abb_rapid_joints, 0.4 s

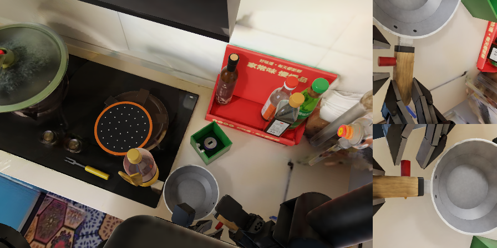R joints 78 -166 -16 -128 -99 -1 -30, 215 -108 67, 8 24 -97, 95 -32 0, 30. L joints 34 22 -40 -120 32 22 20, 187 -45 58, 57 -54 -62, -29 -84 47, 33. Camera 148 22 886, 36 13 -93, 34 -94 0
T_ROB_R: MoveAbsJ [78.4,-166.5,-16.4,-127.8,-99.1,-0.6,-29.5], vmax, fine, tool0;
T_ROB_R: g_MoveTo 29.8;
T_ROB_L: MoveAbsJ [33.7,22.0,-39.9,-120.1,32.3,21.8,19.6], vmax, fine, tool0;
T_ROB_L: g_MoveTo 33.3;

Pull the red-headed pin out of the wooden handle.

T_ROB_R: g_MoveTo 0.0;
T_ROB_L: MoveAbsJ [31.9,20.6,-40.2,-118.4,32.2,22.9,19.4], vmax, fine, tool0;
T_ROB_L: g_MoveTo 0.0;
